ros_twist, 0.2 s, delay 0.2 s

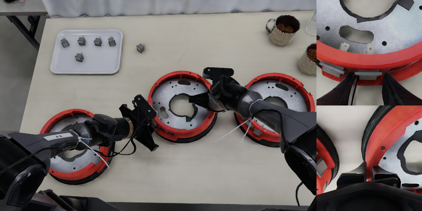R 338 -104 63, 27 -2 -96, 5 100 0, 8. L 263 91 58, 36 -42 -83, -76 -65 0, 29. Camera 0 1 853, 38 8 -92, 6 -100 -7

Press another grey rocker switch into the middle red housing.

right_twist: {linear: {x: 0.000, y: -0.003, z: 0.000}, angular: {x: -0.02, y: 0.00, z: 0.00}}
right_gripper: {position: 0.000}
left_twist: {linear: {x: -0.011, y: 0.012, z: -0.005}, angular: {x: 0.01, y: -0.03, z: 0.02}}
left_gripper: {position: 0.033}
